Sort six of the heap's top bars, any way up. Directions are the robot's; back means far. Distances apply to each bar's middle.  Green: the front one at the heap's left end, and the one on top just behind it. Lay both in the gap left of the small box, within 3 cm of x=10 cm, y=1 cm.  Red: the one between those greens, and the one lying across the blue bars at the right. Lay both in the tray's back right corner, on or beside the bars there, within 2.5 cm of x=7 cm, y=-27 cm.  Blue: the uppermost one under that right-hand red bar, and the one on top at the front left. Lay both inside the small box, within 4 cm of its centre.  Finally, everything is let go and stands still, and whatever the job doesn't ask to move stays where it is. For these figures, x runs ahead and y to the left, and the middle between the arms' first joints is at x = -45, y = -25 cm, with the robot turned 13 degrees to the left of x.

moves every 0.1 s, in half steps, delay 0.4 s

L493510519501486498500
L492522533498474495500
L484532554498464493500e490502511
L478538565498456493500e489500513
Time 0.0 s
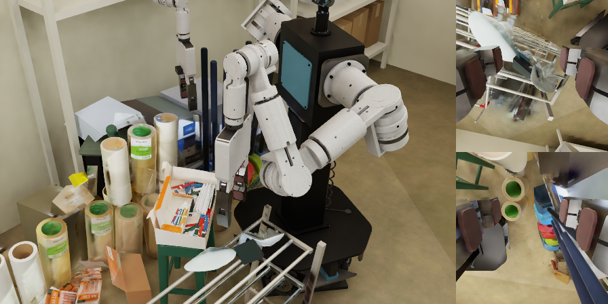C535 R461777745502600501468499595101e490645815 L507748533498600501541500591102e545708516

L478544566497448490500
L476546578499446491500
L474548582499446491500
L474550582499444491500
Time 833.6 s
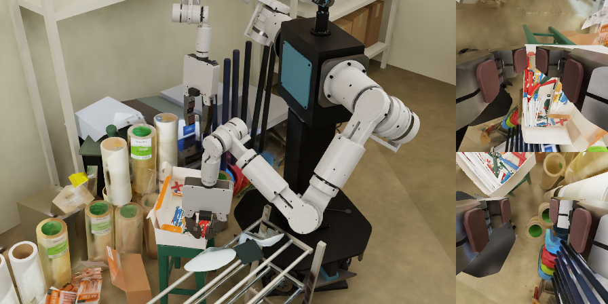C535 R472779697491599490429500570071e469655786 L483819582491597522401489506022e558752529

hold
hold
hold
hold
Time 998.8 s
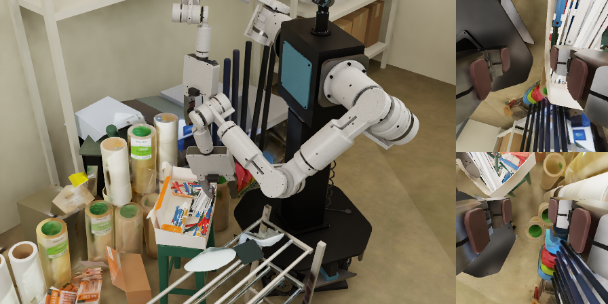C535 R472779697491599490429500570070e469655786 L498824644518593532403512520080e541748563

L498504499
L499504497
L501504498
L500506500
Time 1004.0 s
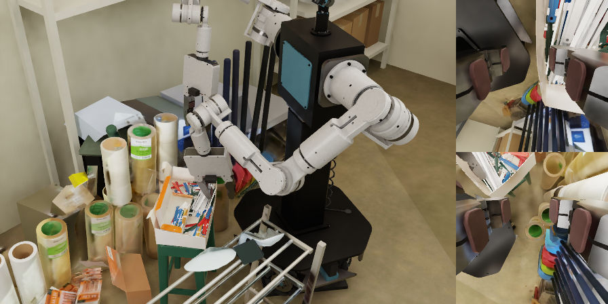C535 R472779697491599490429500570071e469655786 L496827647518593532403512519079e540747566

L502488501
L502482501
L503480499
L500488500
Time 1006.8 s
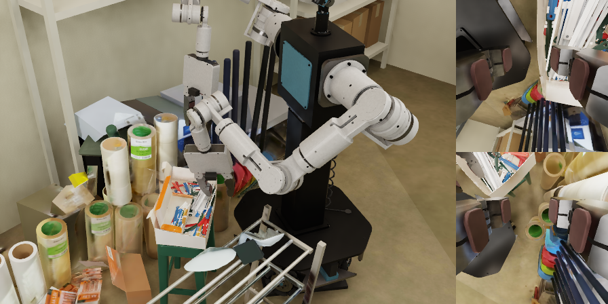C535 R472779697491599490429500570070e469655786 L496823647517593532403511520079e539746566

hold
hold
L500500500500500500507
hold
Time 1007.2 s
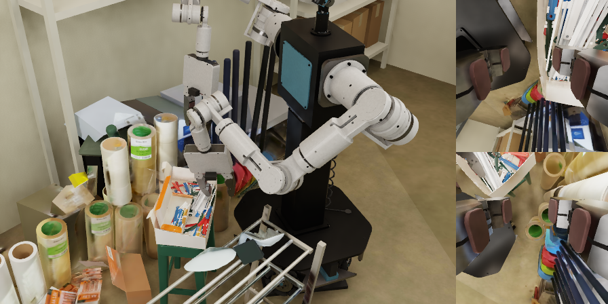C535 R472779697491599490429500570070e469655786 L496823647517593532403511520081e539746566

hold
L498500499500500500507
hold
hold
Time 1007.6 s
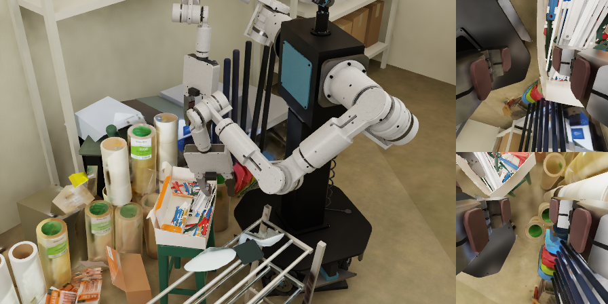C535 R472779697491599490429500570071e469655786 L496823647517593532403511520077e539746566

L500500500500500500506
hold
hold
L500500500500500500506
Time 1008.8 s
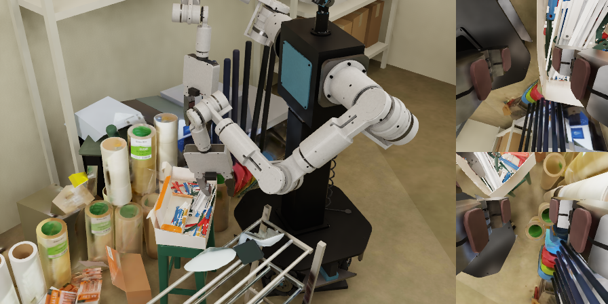C535 R472779697491599490429500570071e469655786 L496823647517593532403511520077e539746566

L500500500500500500506
hold
hold
L500500500500500500506
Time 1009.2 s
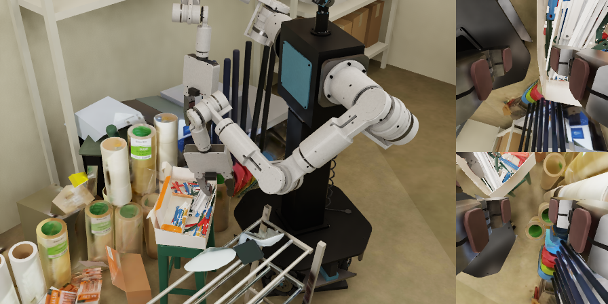C535 R472779697491599490429500570070e469655786 L496823647517593532403511520078e539746566

hold
hold
L500500500500500500505
hold
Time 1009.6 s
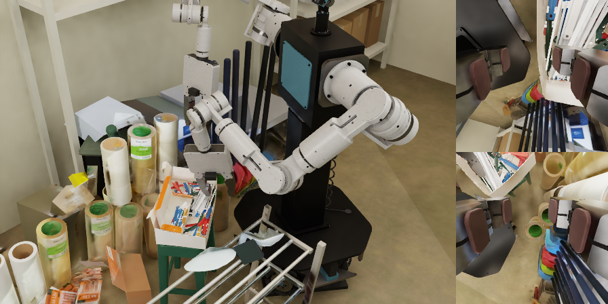C535 R472779697491599490429500570070e469655786 L496823647517593532403511520081e539746566

hold
L500500500500500500506
hold
hold
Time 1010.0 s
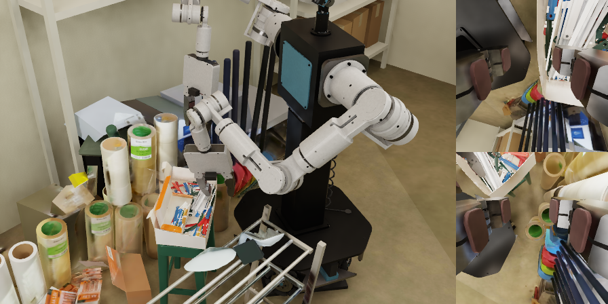C535 R472779697491599490429500570071e469655786 L496823647517593532403511520077e539746566

L500500500500500500506
hold
hold
L500500500500500500506
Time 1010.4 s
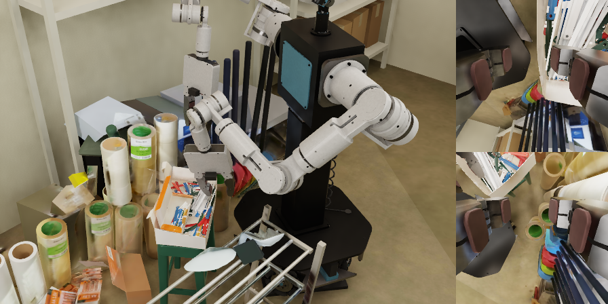C535 R472779697491599490429500570070e469655786 L496823647517593532403511520079e539746566

hold
hold
L500500500500500500505
hold
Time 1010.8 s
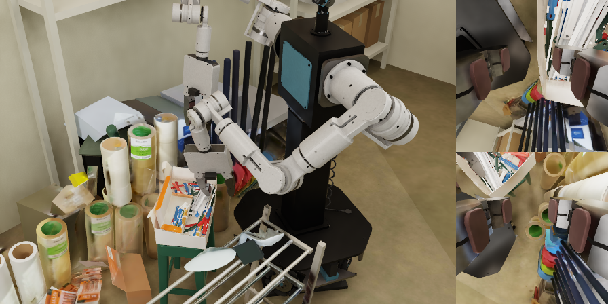C535 R472779697491599490429500570070e469655786 L496823647517593532403511520081e539746566

hold
L500500500500500500506
hold
hold
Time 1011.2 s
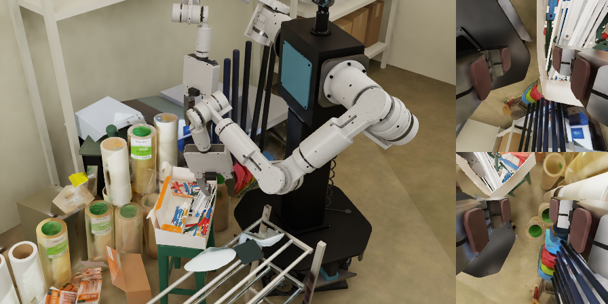C535 R472779697491599490429500570071e469655786 L496823647517593532403511520077e539746566

L500500500500500500505
hold
hold
L500500500500500500506
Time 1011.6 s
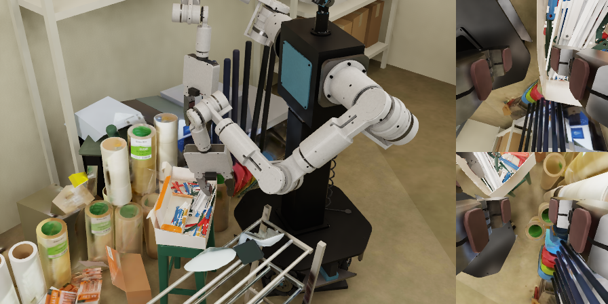C535 R472779697491599490429500570070e469655786 L496823647517593532403511520078e539746566

hold
hold
L500500500500500500505
hold
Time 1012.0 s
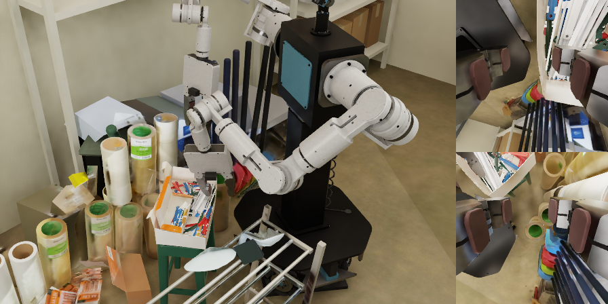C535 R472779697491599490429500570070e469655786 L496823647517593532403511520081e539746566

hold
L500500500500500500506
hold
hold
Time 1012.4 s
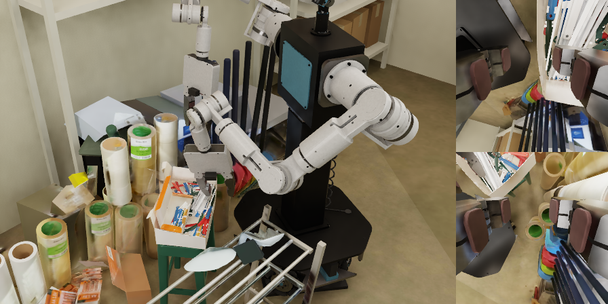C535 R472779697491599490429500570071e469655786 L496823647517593532403511520077e539746566

L500500500500500500506
hold
hold
L500500500500500500506
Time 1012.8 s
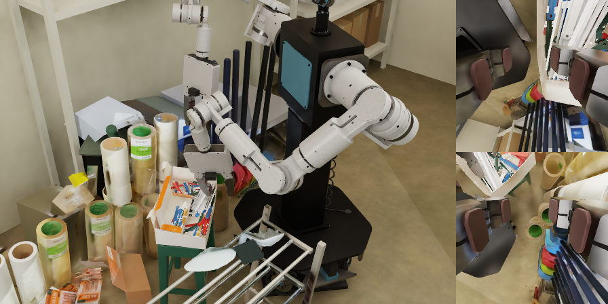C535 R472779697491599490429500570070e469655786 L496823647517593532403511520079e539746566

hold
hold
L500500500500500500505
hold
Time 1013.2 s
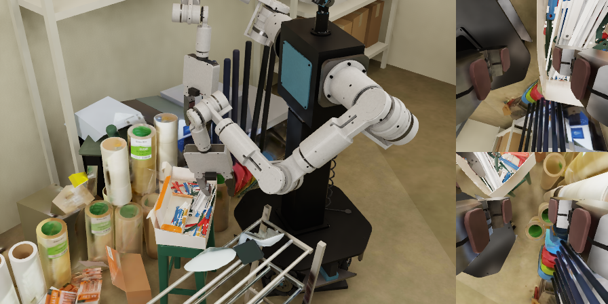C535 R472779697491599490429500570070e469655786 L496823647517593532403511520081e539746566

hold
L500500500500500500505
L500500500
hold
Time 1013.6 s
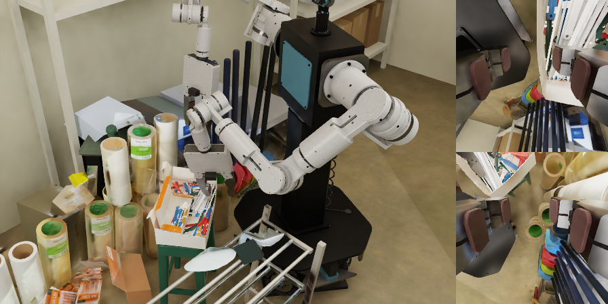C535 R472779697491599490429500570071e469655786 L496823647517593532403511520078e539746566

L500500500500500500505
hold
hold
L500500500500500500505
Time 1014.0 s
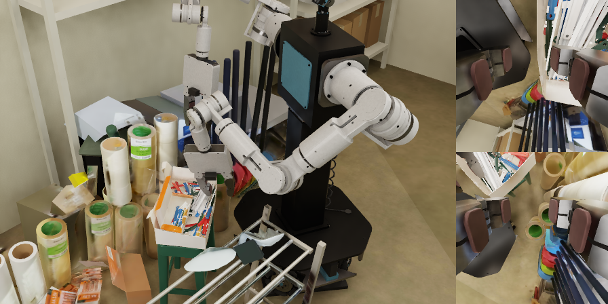C535 R472779697491599490429500570070e469655786 L496823647517593532403511520078e539746566

L502502501
L501502503
L503502503500500500505
L503502503
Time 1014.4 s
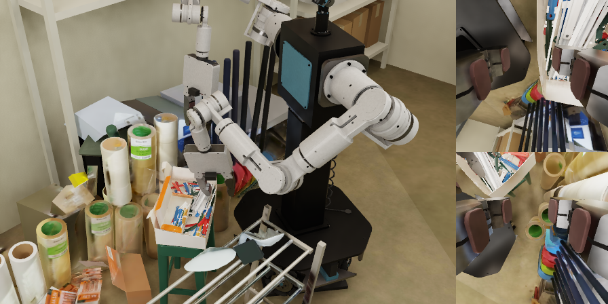C535 R472779697491599490429500570070e469655786 L496823647517593532403511520081e539746566

L503502503
L503502503500500500506
L504502501
L503502503
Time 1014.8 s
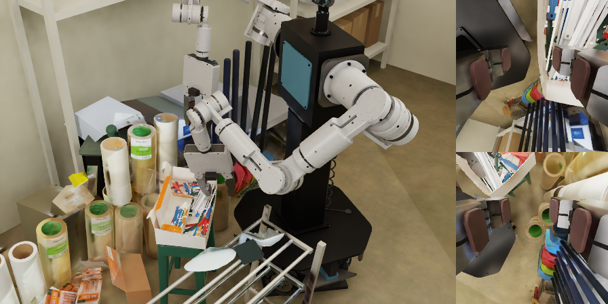C535 R472779697491599490429500570071e469655786 L496823647517593532403512519077e540746566

L503502503500500500505
L503502503
L503502503
L503502503500500500506
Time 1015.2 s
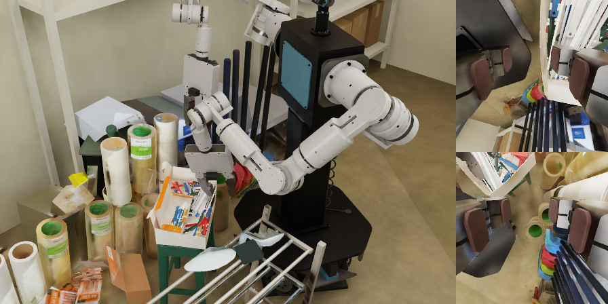C535 R472779697491599490429500570070e469655786 L497824648518593532403512520078e540747566

L503502503
L503504503
L503504503500500500505
L502504501
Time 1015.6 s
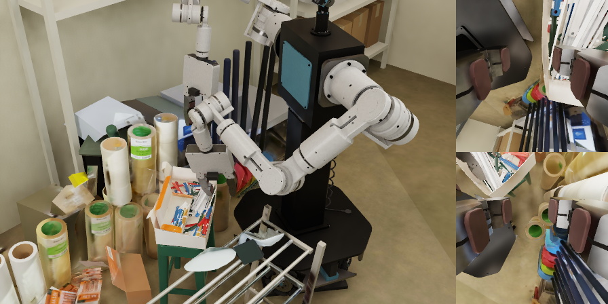C535 R472779697491599490429500570070e469655786 L498824648518593532403512520081e540747566

L501502503
L503502503500500500506
L504504501
L501504503
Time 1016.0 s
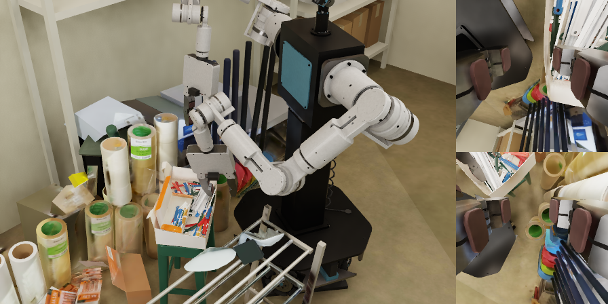C535 R472779697491599490429500570071e469655786 L498825649518593532403512520077e541748566

L501502503500500500506
hold
hold
L500500500500500500506
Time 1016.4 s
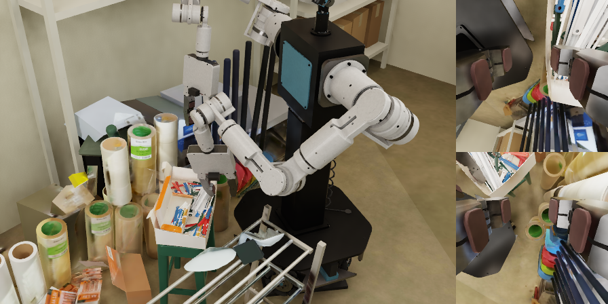C535 R472779697491599490429500570070e469655786 L499825649518593532403512520078e541748566

L500500500
hold
L500500500500500500505
hold
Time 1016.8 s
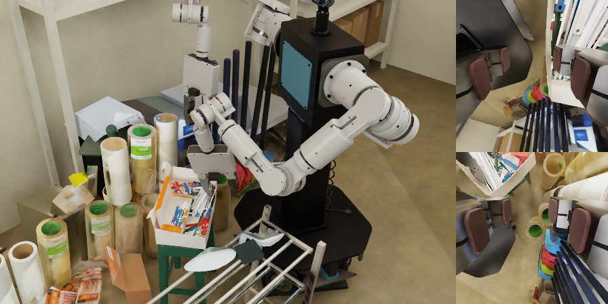C535 R472779697491599490429500570070e469655786 L499826649518593532403512520081e541748566

hold
L500500500500500500506
hold
hold
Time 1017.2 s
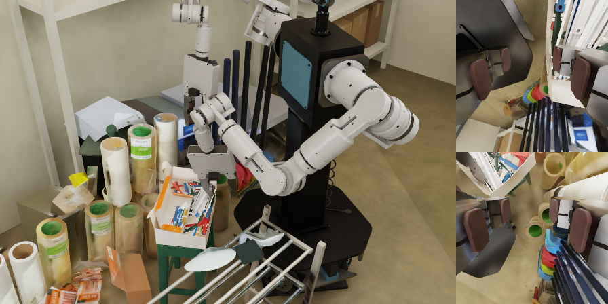C535 R472779697491599490429500570071e469655786 L499826649518593532403512520077e541748567

L498500499500500500506
hold
hold
L500500500500500500506
